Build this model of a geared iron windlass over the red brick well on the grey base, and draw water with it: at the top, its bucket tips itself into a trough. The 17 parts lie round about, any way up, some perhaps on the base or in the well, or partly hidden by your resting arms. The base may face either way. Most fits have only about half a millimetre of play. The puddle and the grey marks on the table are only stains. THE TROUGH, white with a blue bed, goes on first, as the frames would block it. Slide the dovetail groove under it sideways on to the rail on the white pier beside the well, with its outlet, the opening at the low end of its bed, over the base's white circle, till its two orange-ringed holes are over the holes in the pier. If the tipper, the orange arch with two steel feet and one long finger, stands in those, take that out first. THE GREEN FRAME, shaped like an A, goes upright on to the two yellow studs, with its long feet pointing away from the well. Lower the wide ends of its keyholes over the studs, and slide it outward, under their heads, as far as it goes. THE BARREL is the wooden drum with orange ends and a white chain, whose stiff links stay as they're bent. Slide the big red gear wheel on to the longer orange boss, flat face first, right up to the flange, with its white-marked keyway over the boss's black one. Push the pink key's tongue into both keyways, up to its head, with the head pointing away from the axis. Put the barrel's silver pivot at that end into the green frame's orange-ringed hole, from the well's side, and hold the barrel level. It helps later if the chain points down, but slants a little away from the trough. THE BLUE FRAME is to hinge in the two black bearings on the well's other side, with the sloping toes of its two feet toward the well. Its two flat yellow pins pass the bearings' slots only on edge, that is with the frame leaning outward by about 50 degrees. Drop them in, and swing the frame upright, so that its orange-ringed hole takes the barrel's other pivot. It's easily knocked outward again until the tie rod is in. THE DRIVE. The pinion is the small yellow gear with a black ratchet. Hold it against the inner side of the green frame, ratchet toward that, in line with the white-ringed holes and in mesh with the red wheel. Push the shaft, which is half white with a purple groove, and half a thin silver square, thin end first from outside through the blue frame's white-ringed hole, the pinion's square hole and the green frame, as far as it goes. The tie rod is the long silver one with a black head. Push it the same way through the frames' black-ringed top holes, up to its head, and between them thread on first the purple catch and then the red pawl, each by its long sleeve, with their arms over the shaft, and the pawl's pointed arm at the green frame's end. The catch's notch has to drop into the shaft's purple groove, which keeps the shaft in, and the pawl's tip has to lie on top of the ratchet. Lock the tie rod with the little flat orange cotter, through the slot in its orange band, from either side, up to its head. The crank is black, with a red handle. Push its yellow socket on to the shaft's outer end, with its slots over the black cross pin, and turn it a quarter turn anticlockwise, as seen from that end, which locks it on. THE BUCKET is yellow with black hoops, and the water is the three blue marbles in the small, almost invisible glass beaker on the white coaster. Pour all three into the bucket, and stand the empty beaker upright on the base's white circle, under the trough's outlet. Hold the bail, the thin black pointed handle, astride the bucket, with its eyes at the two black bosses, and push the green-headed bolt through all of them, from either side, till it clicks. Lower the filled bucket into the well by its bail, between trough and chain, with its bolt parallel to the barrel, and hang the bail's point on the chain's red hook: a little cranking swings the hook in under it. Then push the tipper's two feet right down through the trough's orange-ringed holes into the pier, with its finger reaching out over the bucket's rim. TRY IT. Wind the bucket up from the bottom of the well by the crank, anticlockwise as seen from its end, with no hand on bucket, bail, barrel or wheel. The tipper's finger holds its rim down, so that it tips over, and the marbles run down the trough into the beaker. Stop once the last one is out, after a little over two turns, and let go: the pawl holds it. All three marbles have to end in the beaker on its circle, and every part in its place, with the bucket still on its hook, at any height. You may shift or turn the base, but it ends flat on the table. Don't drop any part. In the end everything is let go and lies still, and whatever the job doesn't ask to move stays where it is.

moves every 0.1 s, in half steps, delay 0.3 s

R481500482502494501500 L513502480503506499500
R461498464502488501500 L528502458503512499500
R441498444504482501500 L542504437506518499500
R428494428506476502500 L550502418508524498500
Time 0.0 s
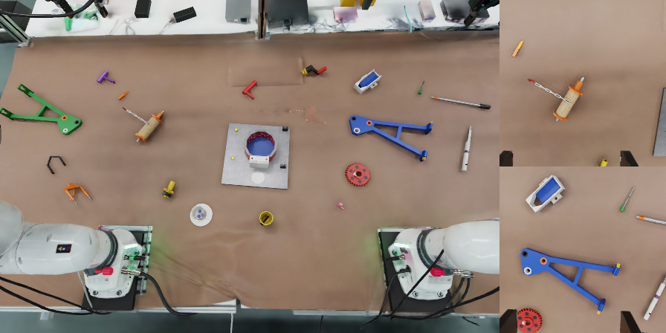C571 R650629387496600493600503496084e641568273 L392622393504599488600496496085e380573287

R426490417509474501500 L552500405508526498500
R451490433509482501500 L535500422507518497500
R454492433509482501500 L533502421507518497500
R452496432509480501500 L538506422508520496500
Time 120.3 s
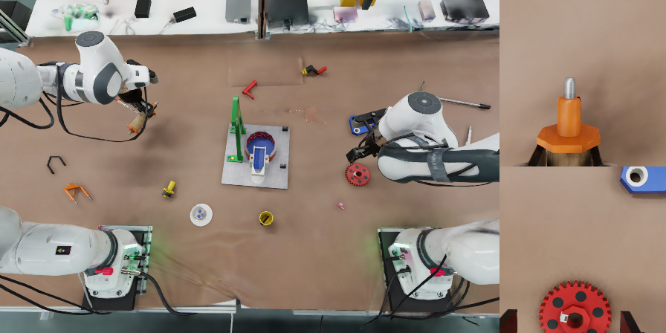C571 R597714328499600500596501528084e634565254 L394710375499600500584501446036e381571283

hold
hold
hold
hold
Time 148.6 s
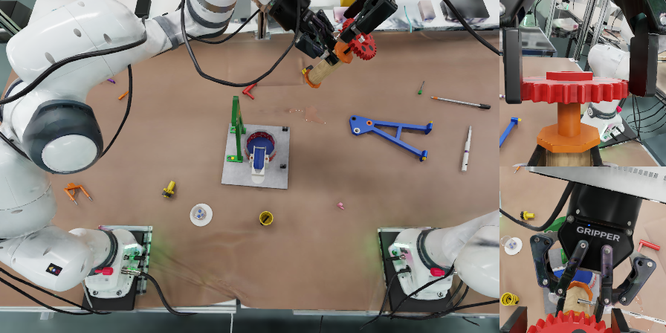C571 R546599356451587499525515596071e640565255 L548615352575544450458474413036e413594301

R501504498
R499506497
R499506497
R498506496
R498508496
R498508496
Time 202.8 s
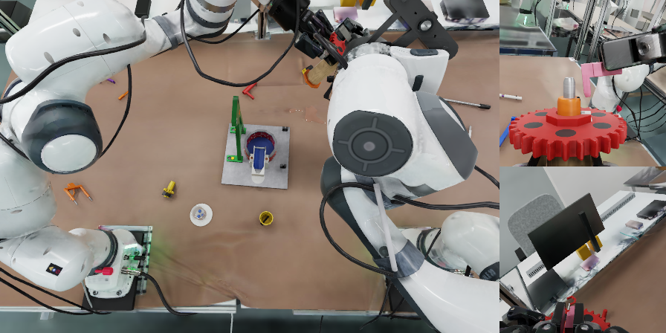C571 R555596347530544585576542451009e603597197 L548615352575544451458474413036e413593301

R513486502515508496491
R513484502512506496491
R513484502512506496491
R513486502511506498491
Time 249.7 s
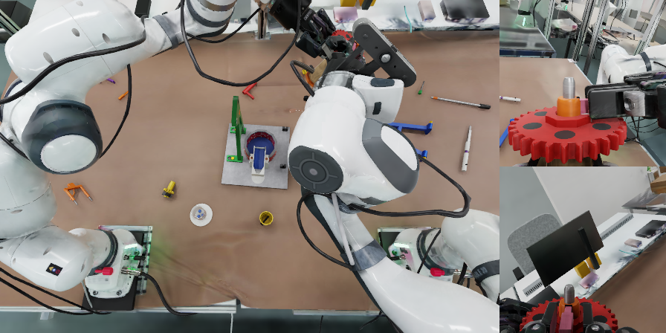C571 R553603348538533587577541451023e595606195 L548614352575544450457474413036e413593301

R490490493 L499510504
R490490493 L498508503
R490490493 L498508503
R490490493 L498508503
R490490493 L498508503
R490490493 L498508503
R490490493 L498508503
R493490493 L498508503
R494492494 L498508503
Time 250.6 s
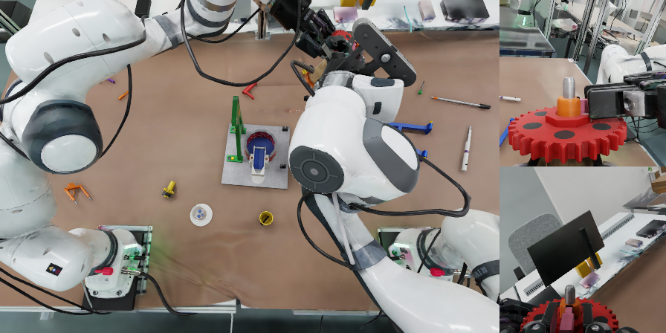C571 R553603349537533587577541451023e595606195 L548614352575544450457474413036e413594301

R496492495 L499508504
R498492496 L498506506
R498492496 L498504506
R498492496 L498502506
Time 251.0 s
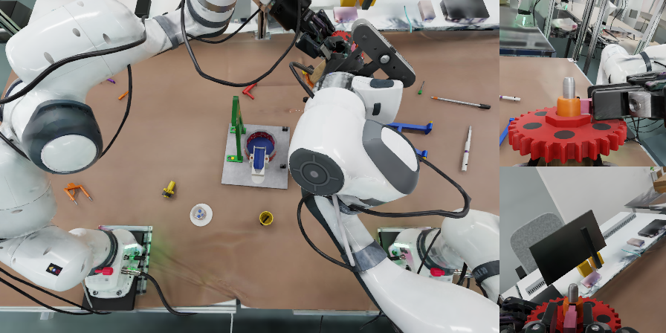C571 R552603348537533587577541452023e595606195 L548615351575544450457474413036e413594301

R498492496 L499502504
R497492498 L499502504
R498494499 L499502504
R500496500 L499500504
L499500504
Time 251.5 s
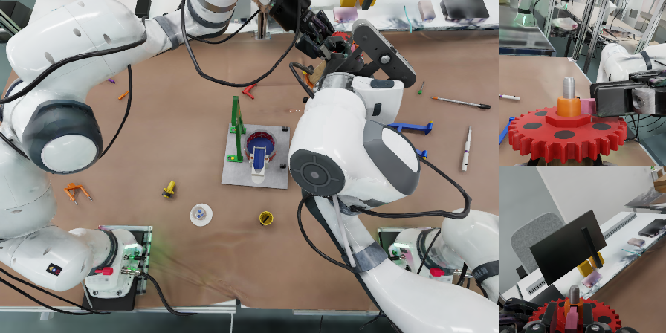C571 R552603348536533587577542452023e596606194 L548615351575544450457474413036e413594301

L499500504
L499500504
L499500504
L499500504
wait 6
R495490482
R487484465
R481478446
R477476434
R480466429497502501500
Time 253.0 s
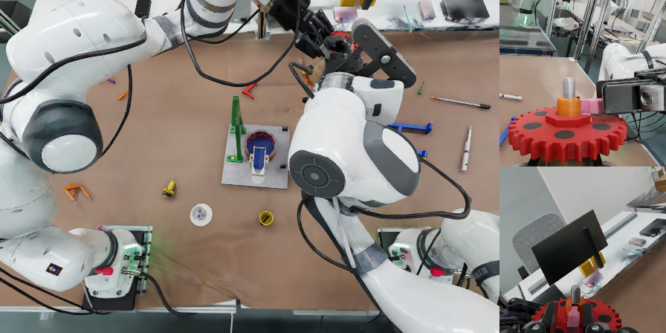C571 R551602347536532587577542453023e596606194 L548615352575544451458474413036e413594301

R485454432496502502500
R499446451487502516500
R509446468478500526500
R515460488468496534500
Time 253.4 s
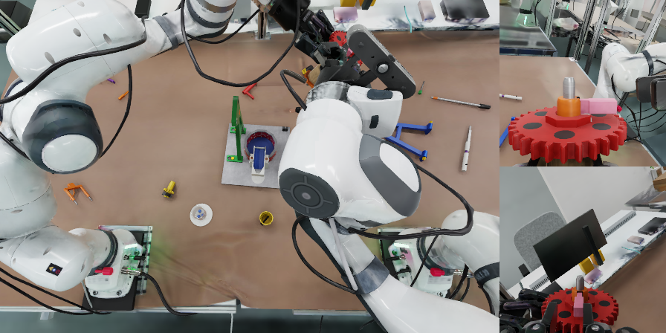C571 R547598339536534587577542452023e598606193 L548615352575544451458474413036e413594301

R517478504460494538500
R514494514455490542500
R512504518454490544500
R509508518454488544500
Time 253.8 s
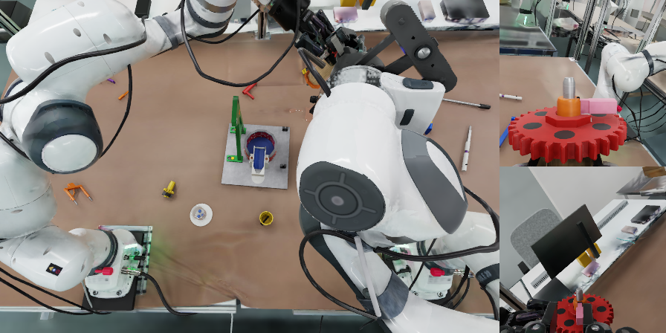C571 R550588334533542584570549448023e602602194 L548615352575544451458474413036e413594301

R507510514457488543500
R506512513457488543500
R507512512457488543500
R507514512458488544500
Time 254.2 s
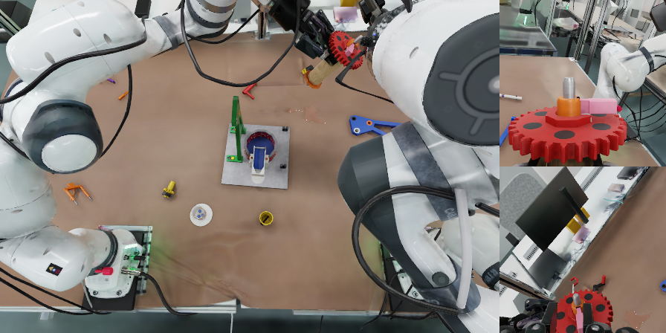C571 R555585338521563575559553439023e608591200 L548615352575544451458474413036e413594301

R507512514458488544500
R507514514458488544500
R504514515461488544500
R503512517461486544500
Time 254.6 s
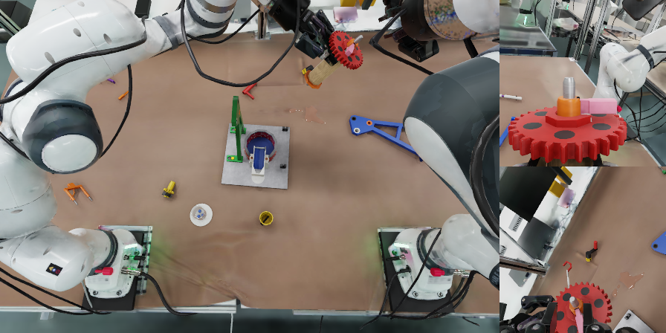C571 R560585342504578562547554430023e614582207 L548615352575544451458474413036e413594301

R502512516461486544500
R503512517462486547500
R503512517462486547500
R504512519463488545500 L501512488503506502490
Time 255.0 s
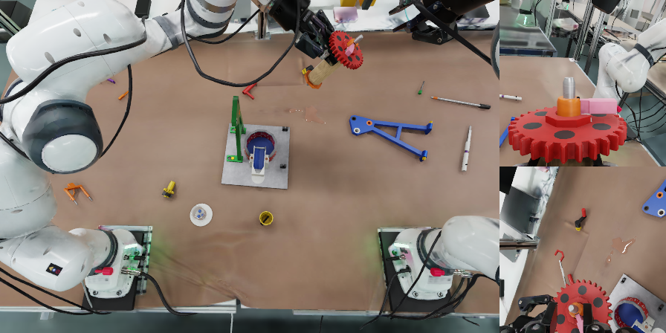C571 R565586347484586548536550421023e621576214 L548615352575544450458474413036e413594301

R504512519463488545500 L502524475507510504490
R501512520464488546500 L503542459513514509490
R503510521464488546500 L502558446517520514490
R501510520468488544500 L497572436524524518490
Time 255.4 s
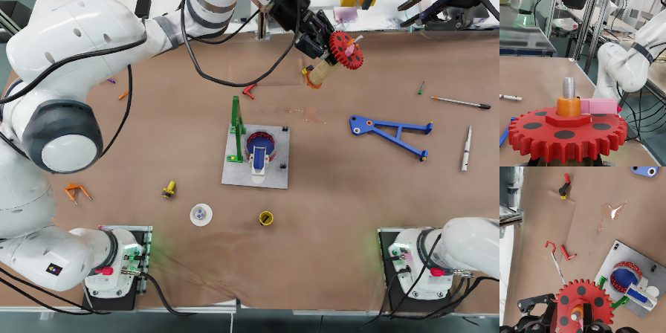C571 R570589351464588532527542413023e627571222 L548616352575544450457475413036e413594301

R499508519471488540500 L492580430526526522490
R493506514476488537500 L487576433526526522490
R494504513477488535500 L478576435527528521490
R494504513477488535500 L472578438529528522490
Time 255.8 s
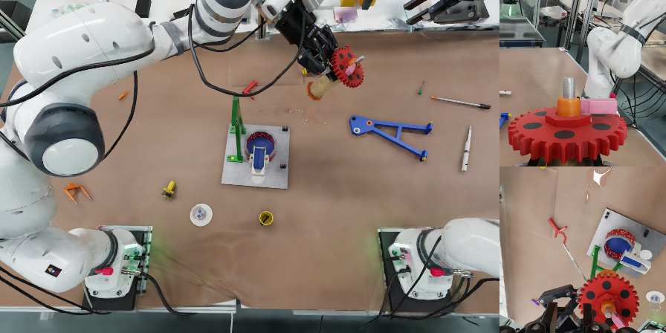C571 R575591355447583518520533408023e631568230 L550621346571547447452478415036e414594300

R494504513478490533500 L469574446529526522490
R498508518478490536500 L465576445529528522490
R500512522477490538500 L460576444530532523490
R498510518479490534500 L462568453529528522490
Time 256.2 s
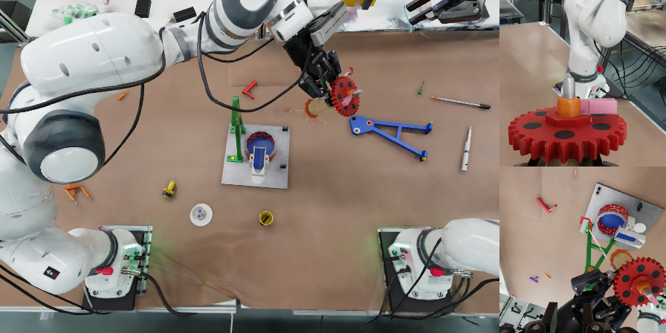C571 R578594359433574506516523404023e634566238 L550633334559559444441484421036e417592297

R501520520478490536500 L458570455529530522490
R502526523477492538500 L453572454530532523490
R498522518481492533500 L454562464527528521490
R498542518482492531500 L452560468527528521490
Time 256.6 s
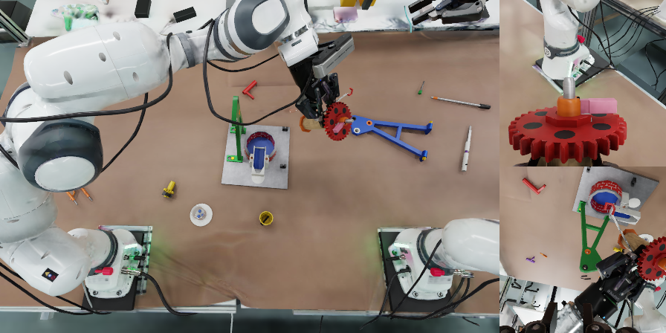C571 R582598363422563497514514402023e637565246 L548643325547569444431489428036e418591294

R497558515484494530500 L450558471527530521490
R495562511486494529500 L449554475527530521490
R492544504490494522500 L442560471529534522490
R488518497496496517500 L439564469532538524490
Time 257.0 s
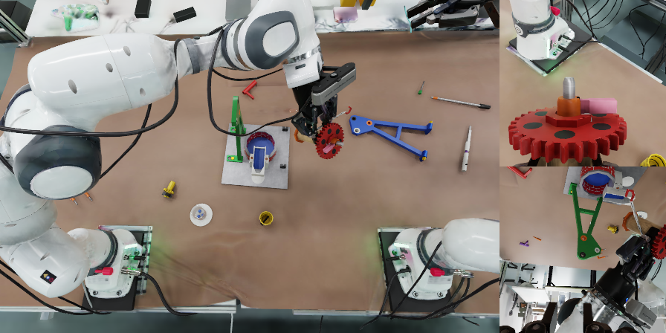C571 R584602366415552491514505401023e639565254 L545651318536576446424491436036e419590292

R483496493499496512500 L432568469534542525490
R482484491503498509500 L430564472535542526490
R482482488503498509500 L441544487528532519490
R483482489503498509500 L443536495527530518490
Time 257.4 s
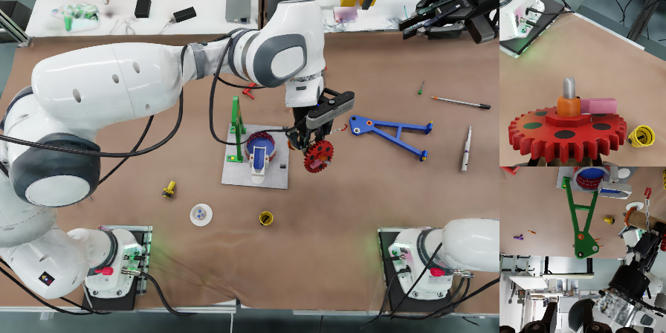C571 R586613369411544486515499401023e640565261 L539661311520584450414491451036e421588288

R483482489503498507500 L443530503527528518490
R483484489503496507500 L445528507527528518490
R484484487503496507500 L454520508520522516490
R484484487503496507500 L457516510519520515490
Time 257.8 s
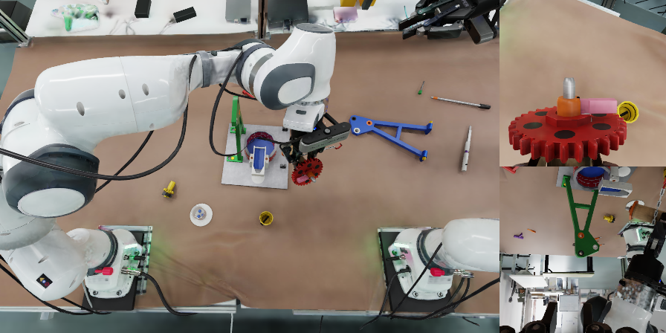C571 R586612369411543486515499401023e640566261 L533669305506590457407490465036e422587285

R483484489503498507500 L461514515520518513490
R483484489503498507500 L462512518520516513490
R483484489503498507500 L463510516520516513490
R483484489503498507500 L466508515518516512490
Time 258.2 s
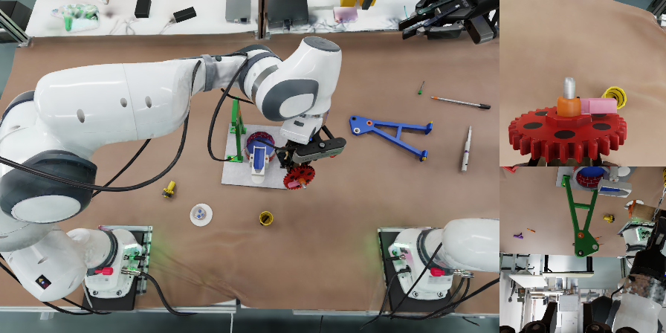C571 R586612369411543486515499401023e640566261 L529673303498593463404488474036e422586283

R483484489503498507500 L466508515518516512490
R486486488503498507500 L466506515518514512490
R488490489 L471502519517510511490
R493496493 L475498519515508510490
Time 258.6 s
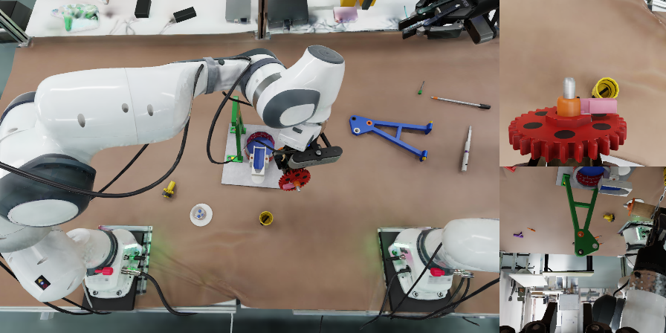C571 R586612369410542486515499401023e640565261 L526675302493594467403486480036e422585282

R496500492 L479496524513506509490
R496500492 L481494525512504508490
R496502492 L481494525512504508490
R496502492 L482494524512504508490
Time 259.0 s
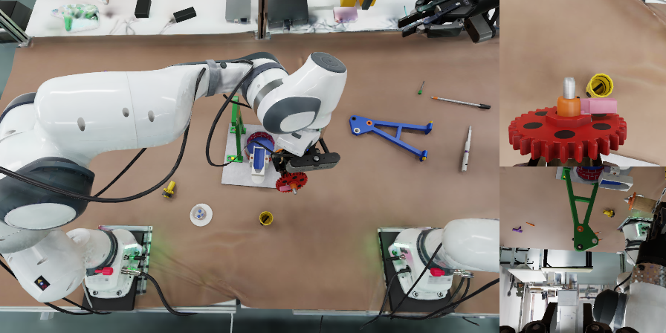C571 R584610368410541486516501401023e640565261 L525676301491595469403485483036e422585281

R497502493 L481494521512504508490
R497502493 L481494521512504508490
R497500493 L481494521512504508490
R497500493 L481494521512504508490
R497500493 L483494522512504508490
R497500493 L486492517510502507490
R497500493 L492494512507502504490
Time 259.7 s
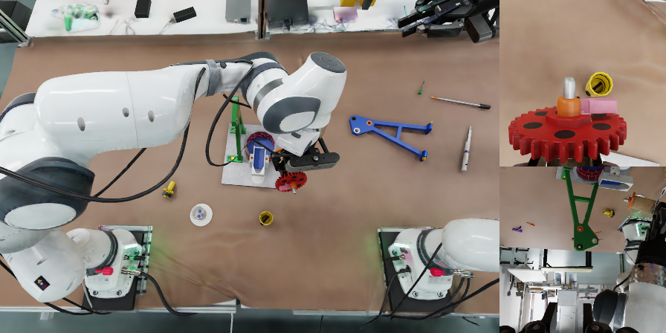C571 R584610368410541486516501401023e640565261 L524677302490595470403485484036e422585281

R496502495 L496496509
R496502495 L497498508
R498502496 L497500508
L497498508
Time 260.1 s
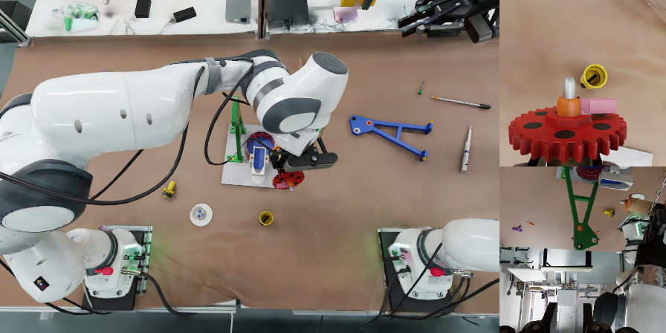C571 R584610368410540485516501401023e640565261 L523676303488595473403483485036e422584280

L497498508
L497498508
L497498508
L497498508
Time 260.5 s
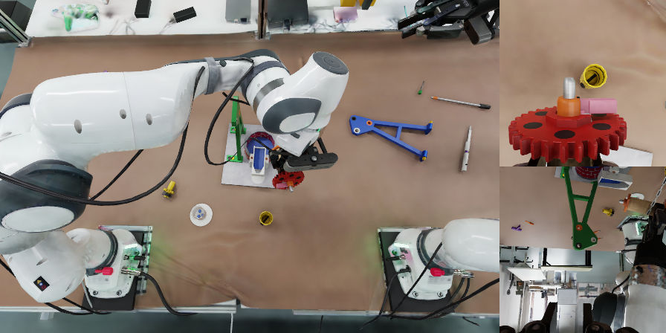C571 R584610367410540485516501401023e640565260 L523676303488595473403483485036e422584280

L500498507
L502498504
L503498502
L503498502
L503498502
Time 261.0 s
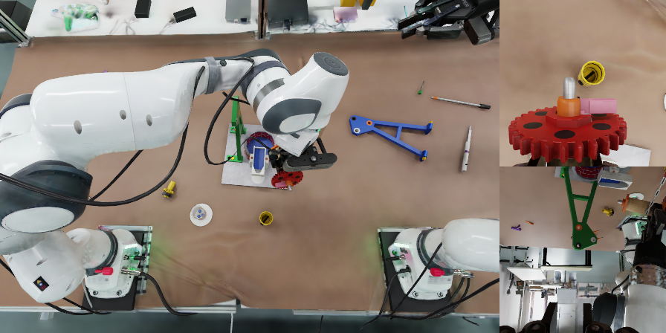C571 R584610367409540485516501401023e640565260 L522676304487596474403482485036e422584280

L503498502
L503498502
L503498502
L503500502
L504502501
L504502501
L503502499
L486516496506512506490
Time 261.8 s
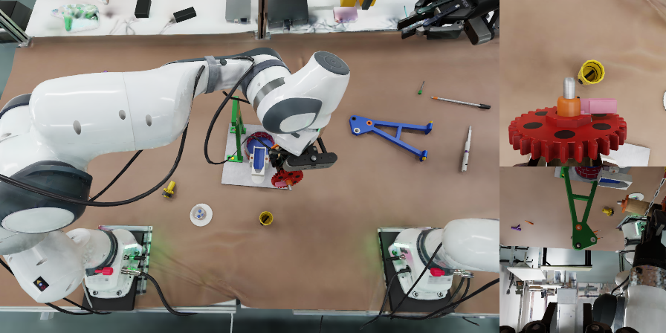C571 R584610367410540485516501401023e640565260 L522675305486596475403482485036e422584280

L471530493514524512490
L459540489518536517490
L452546485519544518490
L446544488520546521490
L442538493520546521490
L442532497519548522490
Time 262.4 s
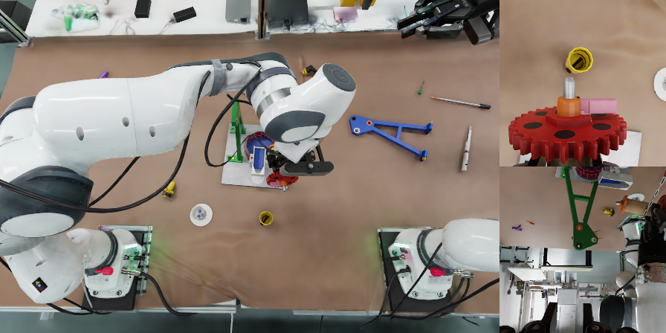C571 R584610367410540486516501401023e640565260 L518678305478596484403477494036e423584278

L442526500517548521490
L443520503517548521490
L445516504517548521490
L446512505518548524490
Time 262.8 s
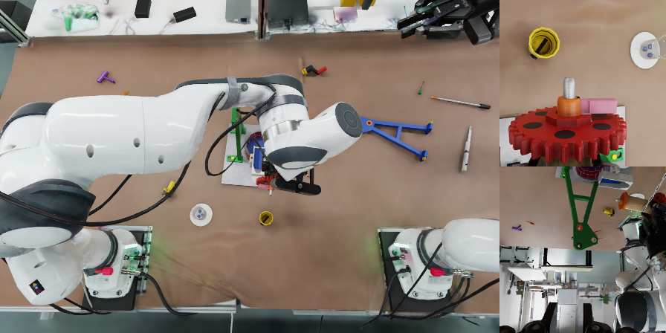C571 R584610367410540486516501401023e640565260 L512684304465594502407466512036e424584275

L448508506518550524490
L452506507517550526490
L457504507517550526490
L461500508518548527490
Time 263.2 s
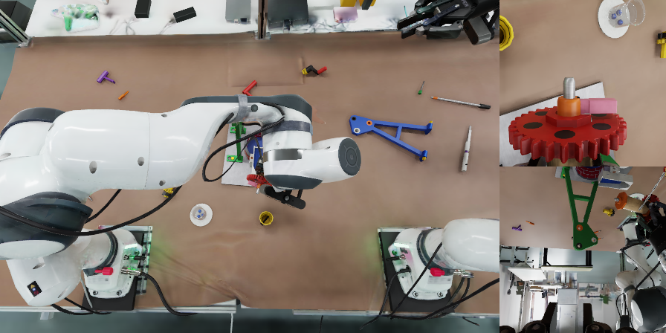C571 R584610367410540486516501401023e640565260 L506687306457588520416453528036e425583272

L464498507518548527490
L468496508518548527490
L471496507518546527490
L476494508518544527490
